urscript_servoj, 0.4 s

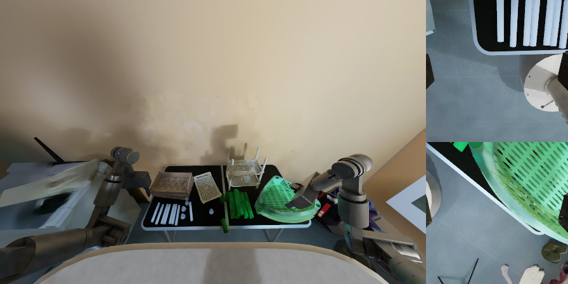R joints 135 -62 -92 -114 43 138 -19, 404 -420 350, 26 4 -97, 63 -76 14, 94. L joints -118 -87 106 -108 -12 134 -20, 474 431 292, -1 2 -100, -1 -100 -2, 94. Torso joints 414. Base. Camera 54 -2 947, 83 0 -56, 0 -100 0
servoj([2.3515, -1.0749, -1.5991, -1.9908, 0.7583, 2.4138, -0.3313]) # right
rq_move(0) # right
servoj([-2.0584, -1.5175, 1.8447, -1.8834, -0.2130, 2.3458, -0.3550]) # left
rq_move(0) # left
set_torso([0.414])
set_base([0.000, 0.000, 0.0000])

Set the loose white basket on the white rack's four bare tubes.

set_base([0.019, 0.006, 0.0000])
